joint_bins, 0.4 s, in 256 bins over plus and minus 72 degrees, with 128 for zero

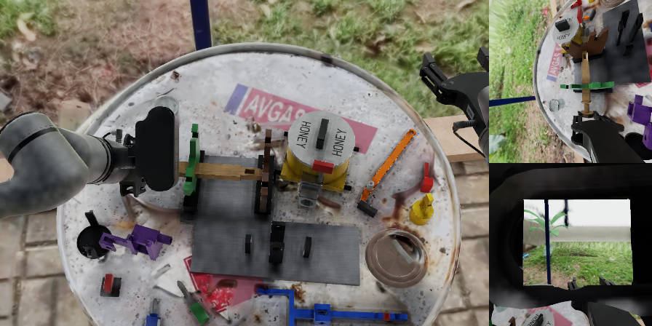R joints 24 122 -66 -122 -158 -68 170, 525 -222 254, 96 16 -25, 17 -99 2, 66. L joints -44 -76 116 95 125 71 -140, 465 202 59, 48 -12 -87, -87 4 -48, 36. Camera 12 29 846, 51 2 -86, 4 -100 0

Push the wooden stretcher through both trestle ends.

128 128 128 128 128 128 128 255 126 127 130 131 133 132 121 0
